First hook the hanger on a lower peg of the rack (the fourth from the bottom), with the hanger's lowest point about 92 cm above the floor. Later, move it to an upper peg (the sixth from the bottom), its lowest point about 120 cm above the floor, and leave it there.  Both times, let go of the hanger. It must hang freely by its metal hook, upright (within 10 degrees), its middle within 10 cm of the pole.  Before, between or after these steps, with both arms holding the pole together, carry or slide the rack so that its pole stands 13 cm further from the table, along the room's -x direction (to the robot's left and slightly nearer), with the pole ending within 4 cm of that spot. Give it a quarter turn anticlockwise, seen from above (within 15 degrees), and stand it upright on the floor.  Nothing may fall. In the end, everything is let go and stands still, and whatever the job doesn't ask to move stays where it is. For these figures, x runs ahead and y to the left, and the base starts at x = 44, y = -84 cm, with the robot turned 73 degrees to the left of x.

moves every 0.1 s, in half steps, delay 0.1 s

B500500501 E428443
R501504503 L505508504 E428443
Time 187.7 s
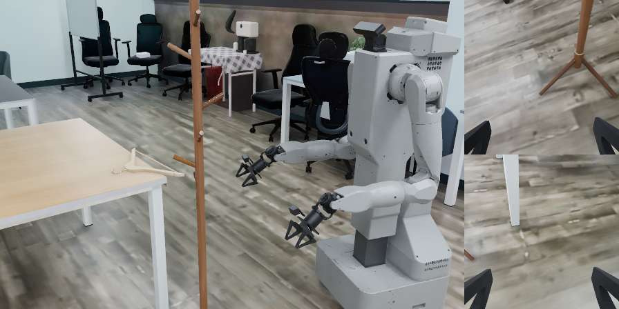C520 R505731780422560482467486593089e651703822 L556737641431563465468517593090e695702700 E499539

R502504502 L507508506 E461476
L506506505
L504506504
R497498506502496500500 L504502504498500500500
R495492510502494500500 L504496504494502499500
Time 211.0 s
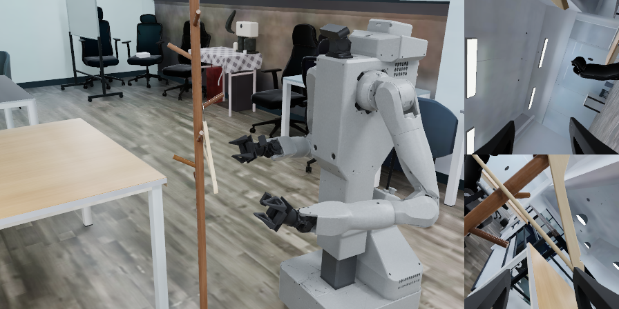C520 R497657688423481439471425560056e602695805 L521669583427454449450586493048e667694630 E486528

R510506533476490463500 L461486579
R512502528474488465506 L458482586
R509502529472488464500 L456482586
R511508530472488462505 L458482584
R511506530474490463500 L456482584
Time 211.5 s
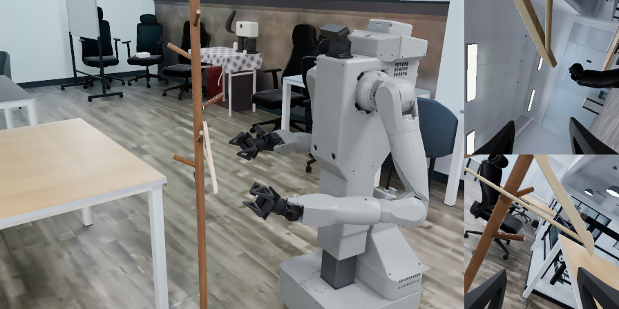C520 R499658697426492433442458570064e612693807 L510667605427454449450586493048e658698637 E486528

R511502530474490465505 L456482584
R510502527474490465500 L456482586500500502500
R508506527477492467505 L456482586
R509504523479492470500 L456486584
R506504516485494478500 L461488573
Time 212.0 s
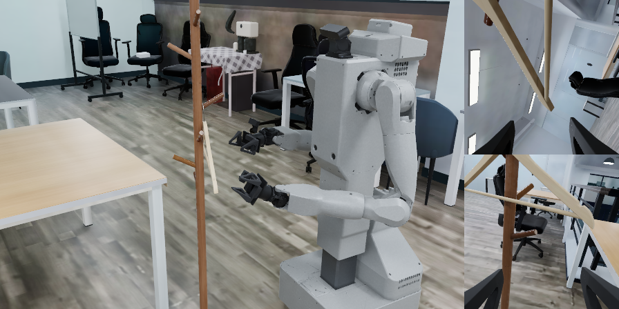C520 R501658703431498428428492569070e620692806 L500664627427453450449586493048e648701646 E486528

R503504511491496485500 L465488565e460510560
R503502503495498495500 L475492543e473508559
L482496531
L492500516
L497506503
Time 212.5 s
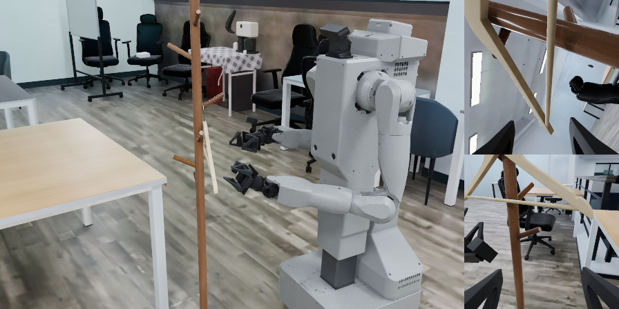C520 R501658705432498427427500568070e622691805 L495661637428452450448585493048e641702655 E486528

hold
hold
L489496493500498500495
L481492487500498500495
L459482475500498498494
L440466466502496500500e435494512
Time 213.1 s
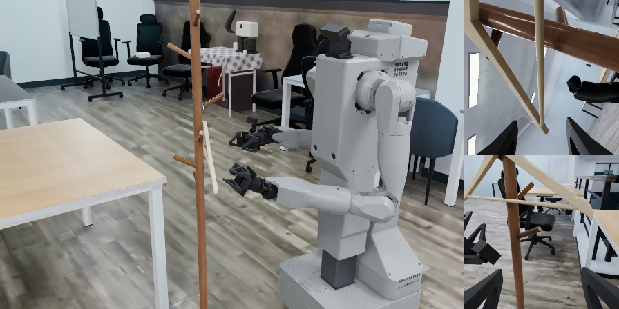C520 R501658705432499427427500568070e623691805 L492662636427454449450586493042e639702656 E486528

L438458462501496502495e430492517
L443462471
L454472486502502500495
L466478481
L479482486
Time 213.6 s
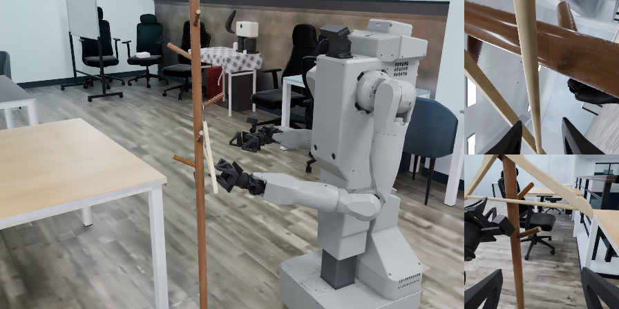C520 R501658705432499427427500568070e623691805 L480655629428454447450586493034e626700657 E486528

L485490488e481496510
L491496496502500500467e488498514
L496498501502500500467
L499500506500500500482
L497506503500500498492
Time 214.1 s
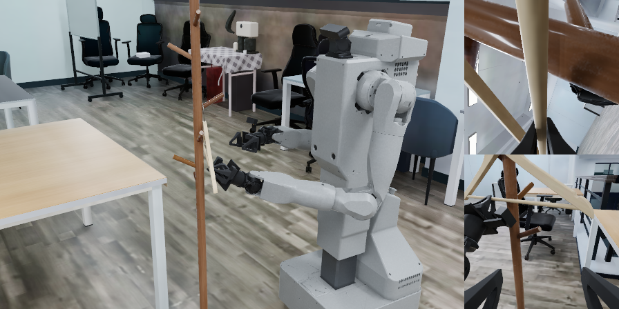C520 R501658705432499427427500568070e623691805 L478652626429453447449586493009e623699657 E486528

L497506503500500498492
L498506501500500498492
L497506503
L497506503
L497506503
L497506503
L497506503
L497506503
L498506501
L498504501
hold
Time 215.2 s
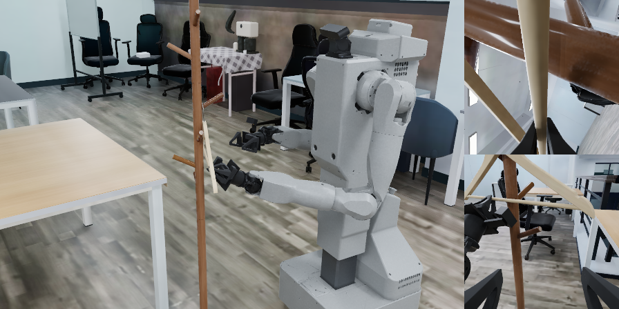C520 R501658705432499427427500568070e623691805 L478652626429453447449586492009e623699657 E487527

hold
E551444
E551444
E528475
hold
hold
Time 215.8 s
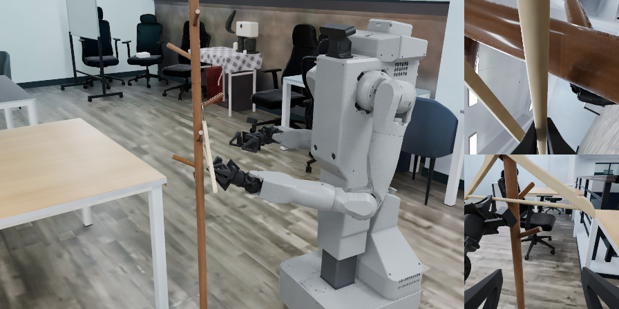C520 R501658705432499427427500568070e623691805 L478652626429453447449586492009e623699657 E496517

L502498496
L502494496499500502492
L501486492498500504492
L503478488498500505492
L507470485497500507492
L509460484496500509492
L521448483495500511492
L529442484494500513492
L545434492494500513492
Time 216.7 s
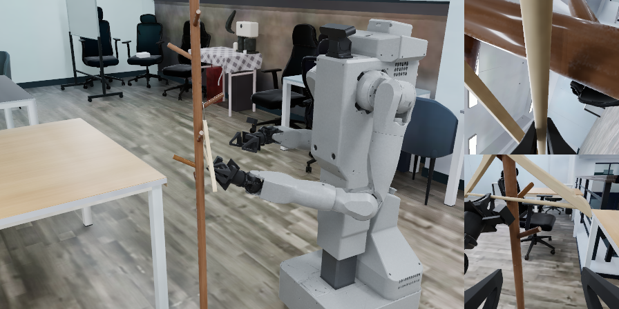C520 R501658705432499427427500568070e623691805 L478650624429452448448585492009e624699655 E496517

L555438499493500510492
L569438503496500509492
L575446505498500505492e552510497
L567434502498504505492e547506488
L559420496497510507492
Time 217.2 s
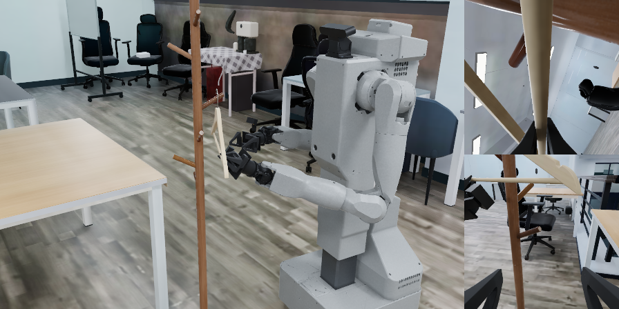C520 R501658705432499427427500568070e623691805 L490639625429450450446584492009e631700651 E496517

L542404488497518507492
L534386474496520509492
L520372470496526509492
L511362470495530511492
L508356467495530511492
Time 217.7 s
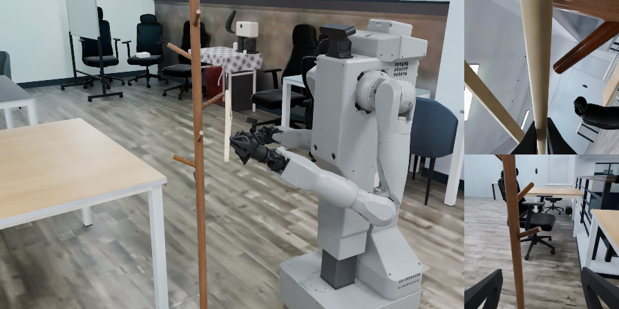C520 R501658705432499427427500568070e623691805 L494618620419452467447585506009e633697638 E496517

L508356467495530511492
L505362469495532511492
L499368469498534510492
L487380466498536510492
L479388464498538510492
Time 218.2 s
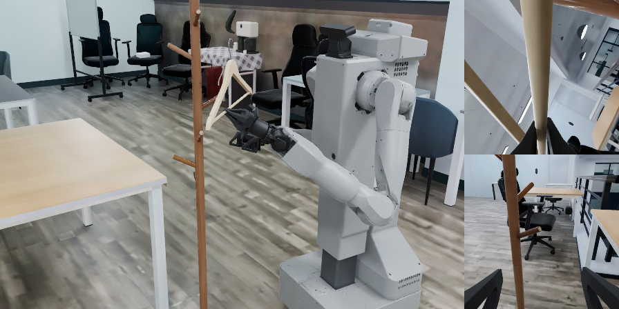C520 R501658705432499427427500568070e623691805 L491591613414450493449583522009e622687620 E496517

L467404461497540507492
L461406460499540508492
L455410462500542509492
L451414467500542509492
L452422476500540509492
